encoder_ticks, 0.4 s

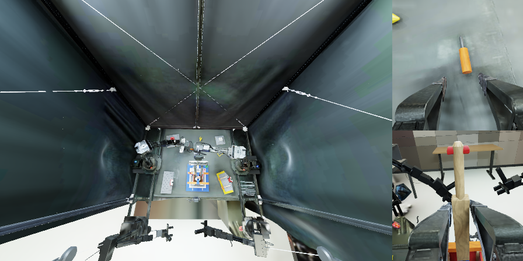R joints -11 23 -8 88 100 -104, -130 -15 323, -100 0 2, 0 100 -1, 21. L joints 37 10 39 -76 25 111, 175 86 36, -5 -66 -75, -99 12 -4, 42. Camera -180 15 1234, 43 -1 -90, 1 -100 1
1919,2304,1953,3052,3191,864,21,2467,2161,2492,1179,2333,3313,42

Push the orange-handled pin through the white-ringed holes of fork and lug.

1919,2304,1953,3052,3191,864,7,2451,2200,2477,1141,2327,3342,42
